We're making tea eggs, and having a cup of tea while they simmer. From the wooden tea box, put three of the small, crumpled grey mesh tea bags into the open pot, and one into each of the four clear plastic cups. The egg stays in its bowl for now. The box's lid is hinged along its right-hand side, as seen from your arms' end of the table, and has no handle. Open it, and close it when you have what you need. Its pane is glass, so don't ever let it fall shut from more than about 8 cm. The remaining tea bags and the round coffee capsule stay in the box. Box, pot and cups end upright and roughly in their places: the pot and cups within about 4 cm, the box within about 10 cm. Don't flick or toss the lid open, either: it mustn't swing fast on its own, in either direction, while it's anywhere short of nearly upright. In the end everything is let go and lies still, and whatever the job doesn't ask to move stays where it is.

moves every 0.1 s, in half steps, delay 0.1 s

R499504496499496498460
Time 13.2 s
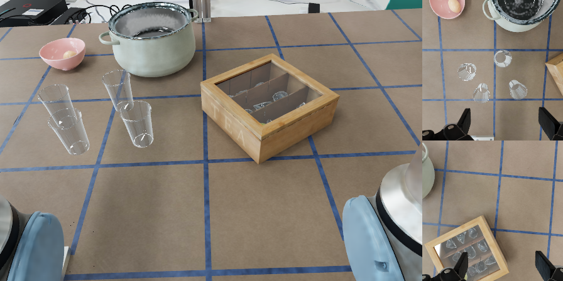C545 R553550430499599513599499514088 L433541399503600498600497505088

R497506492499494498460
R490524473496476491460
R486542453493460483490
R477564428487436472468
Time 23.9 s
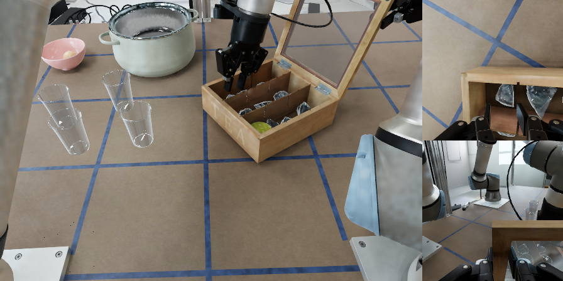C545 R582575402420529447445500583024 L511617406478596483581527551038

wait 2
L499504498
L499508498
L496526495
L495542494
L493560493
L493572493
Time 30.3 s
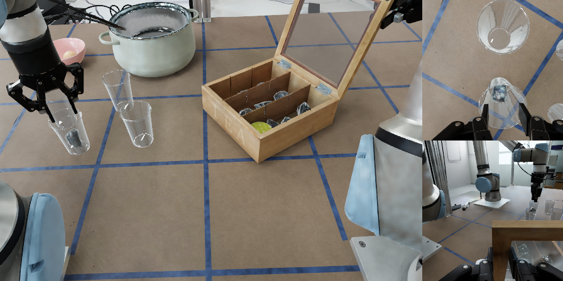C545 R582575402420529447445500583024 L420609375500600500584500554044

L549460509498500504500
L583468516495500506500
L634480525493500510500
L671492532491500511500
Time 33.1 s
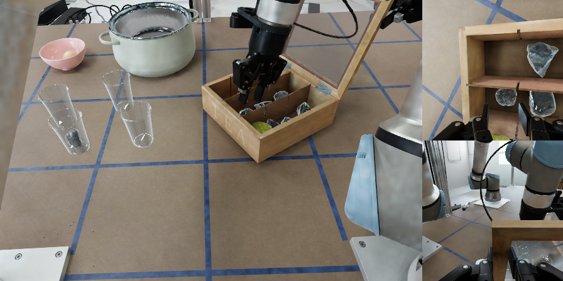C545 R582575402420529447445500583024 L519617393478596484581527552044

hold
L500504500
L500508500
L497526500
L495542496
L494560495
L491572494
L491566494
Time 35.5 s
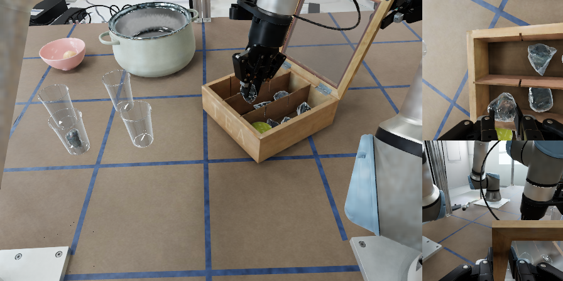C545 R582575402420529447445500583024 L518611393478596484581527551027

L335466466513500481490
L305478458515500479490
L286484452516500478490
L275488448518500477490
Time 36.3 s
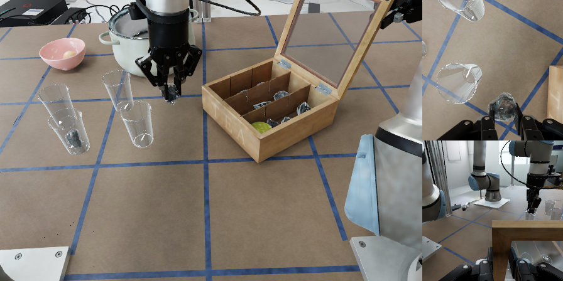C545 R582575402420529447445500583024 L473605384494600495584508553027

L386494471511500487490
L430496481507500493490
L460496489504500495490
L479496495
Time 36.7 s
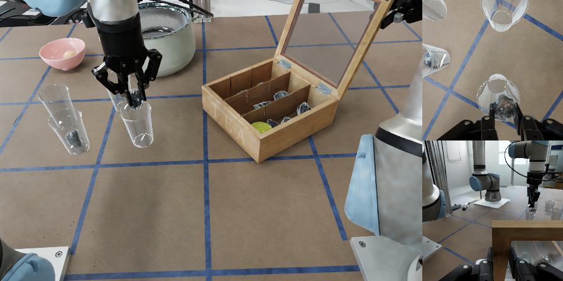C545 R582575402420529447445500583024 L458605380499600499584501554027

L490496500
L496494501
L498494501
L500494500
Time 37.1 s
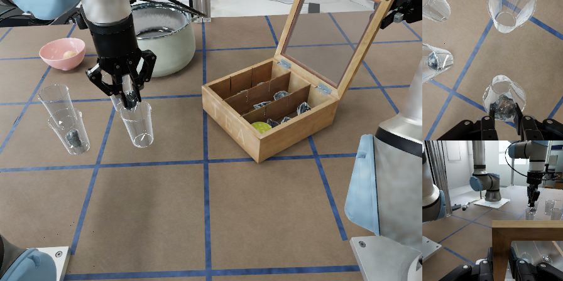C545 R582575402420529447445500583024 L456605379500600500584500554027

L500494500
L500496500
L500496500
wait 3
L502504503
L505510504
L506526505
L506540505
L505540504
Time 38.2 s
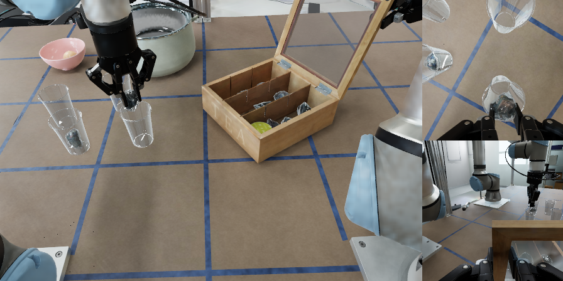C545 R582575402420529447445500583024 L456605380500600500584500554027

L504534502
L503524500500500500517
L502516499500500500517
L502510499500500500517
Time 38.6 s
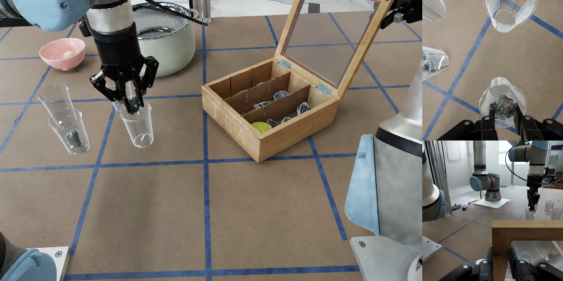C545 R582575402420529447445500583024 L456609380500600500584500554027

L502506499500500500517
L502500499500500500516
L502494499
L507476503
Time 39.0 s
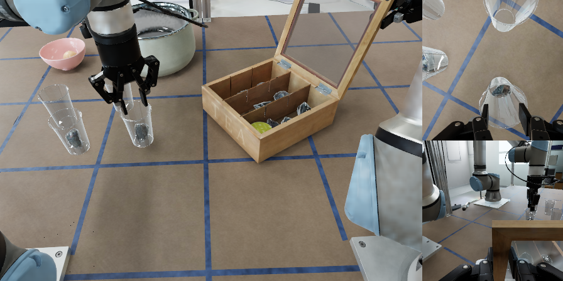C545 R582575402420529447445500583024 L457610380500600500584500554044

L514458505
L546460526
L576468544
L620484567
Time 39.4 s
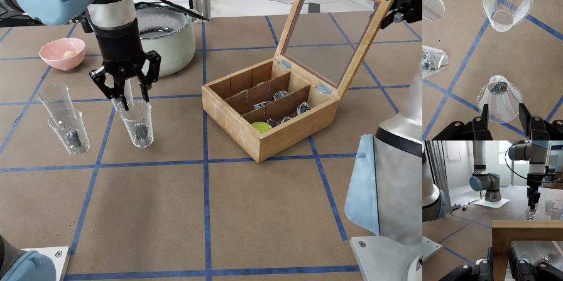C545 R582575402420529447445500583024 L459606381500600500584500554044

L655498585
L682506598
L699510605
L707516610497500500500
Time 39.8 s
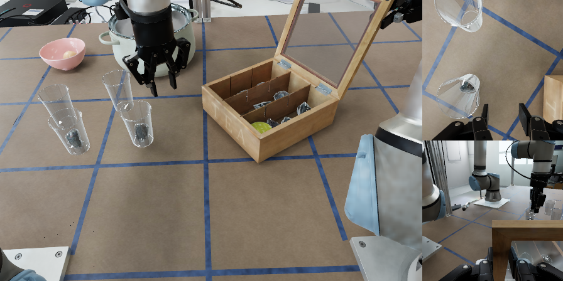C545 R582575402420529447445500583024 L475605390500600500584500554044

L713522610
L707540610
L701556604
L668570586
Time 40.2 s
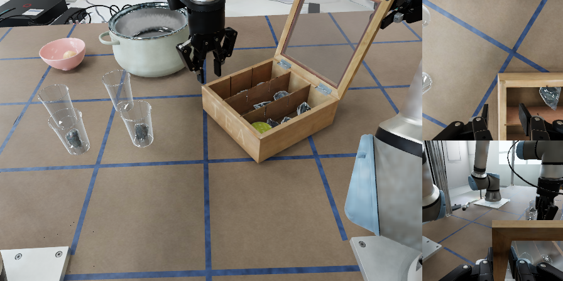C545 R582575402420529447445500583024 L500607404501600499584500554044

L635578568
L592568545
L559556527
L533536515
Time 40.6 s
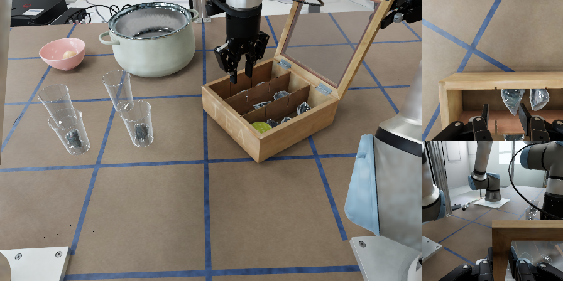C545 R582575402420529447445500583024 L517615413501600499584500554044

L517522507
L508512504
L504506502
L504504502
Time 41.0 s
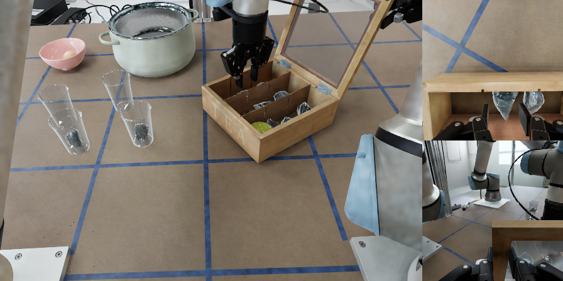C545 R582575402420529447445500583024 L519619414501600499584500554044

L503502500
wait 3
L503506500
L503510500
L503526500
L502542499
L502558499
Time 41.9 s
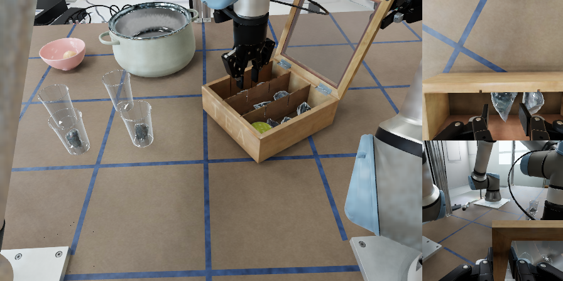C545 R582575402420529447445500583024 L520620414501600499584500554044

L500568497
L500560497
L500548497
L499532498500500500460
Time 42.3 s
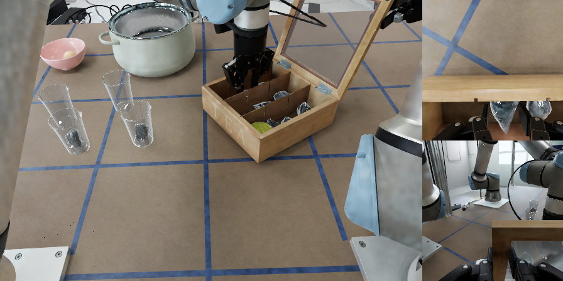C545 R582575402420529447445500583024 L520627414501600499584500554044

L499520498500500500460
L499512498500500500460
L499506498
L499504498500500500467
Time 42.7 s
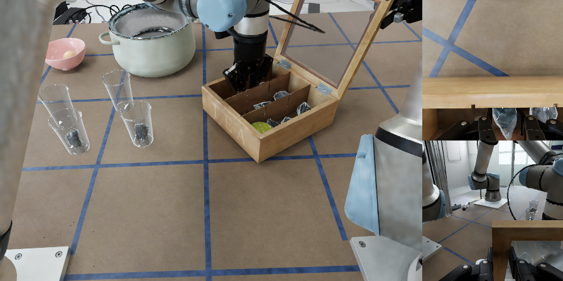C545 R582575402420529447445500583024 L520630414501600499584500554033

L498502497500500500467
L499474498500500500467
L498446497
L496402498
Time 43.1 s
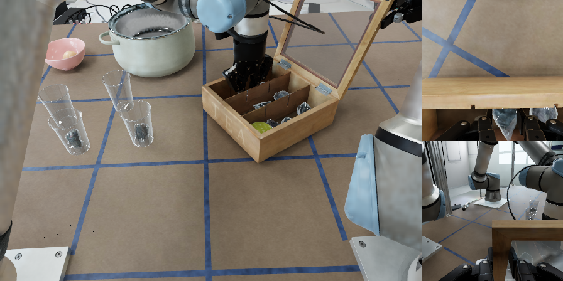C545 R582575402420529447445500583024 L520630414501600499584500554033

L498360501
L487360502
L473372500
L429406494
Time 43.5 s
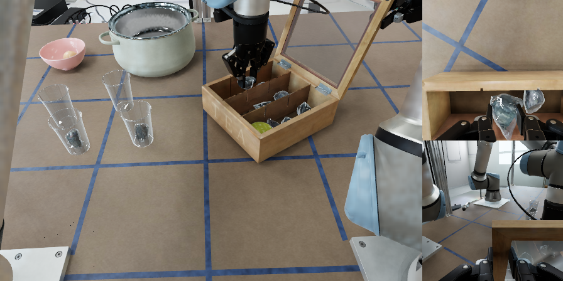C545 R582575402420529447445500583024 L520617414501600499584500554033

L389436489
L342460479
L308474473
L286480469
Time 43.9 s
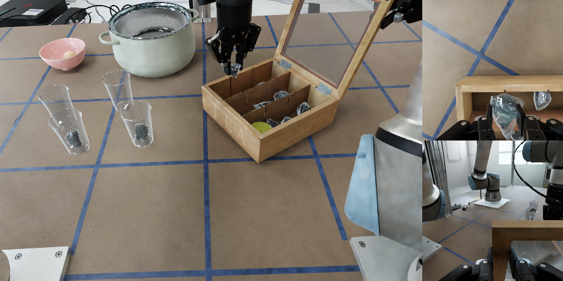C545 R582575402420529447445500583024 L508608412501600499584500554033

L272484467
L265486465
L262488464
L262488464
